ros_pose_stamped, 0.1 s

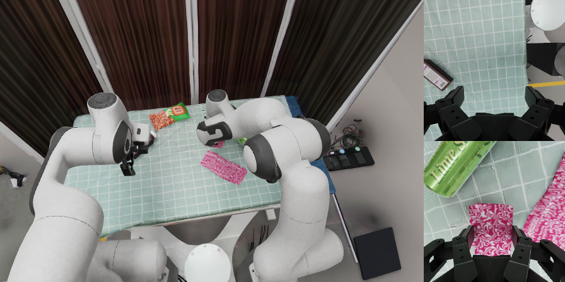R 574 -53 61, 7 -3 -100, -99 15 -7, 53. L 325 258 301, -1 1 -100, -100 -2 1, 85. Camera -105 10 1126, 53 -3 -85, -4 -100 2
right_pose: {position: {x: 0.5744, y: -0.0533, z: 0.0611}, orientation: {x: -0.651, y: 0.758, z: -0.033, w: 0.018}}
right_gripper: {position: 0.0526}
left_pose: {position: {x: 0.3253, y: 0.2582, z: 0.3012}, orientation: {x: 0.716, y: -0.698, z: -0.006, w: 0.003}}
left_gripper: {position: 0.0849}

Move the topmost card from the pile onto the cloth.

right_pose: {position: {x: 0.5626, y: -0.0571, z: 0.0691}, orientation: {x: -0.655, y: 0.755, z: -0.019, w: 0.014}}
right_gripper: {position: 0.0527}
